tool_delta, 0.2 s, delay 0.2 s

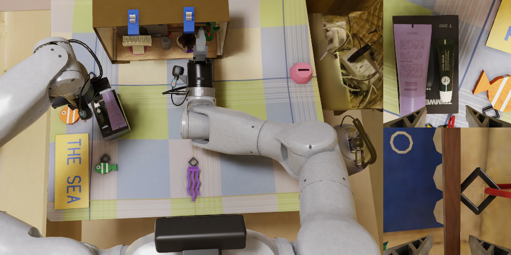R 25 941 468, 2 -19 98, 1 -98 -19, 23. L -263 956 280, 0 100 0, -93 1 -37, 26. Camera 1116, 0 98 22, 100 0 0

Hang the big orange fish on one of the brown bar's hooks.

R500501488500500500501 L500500500500500500499
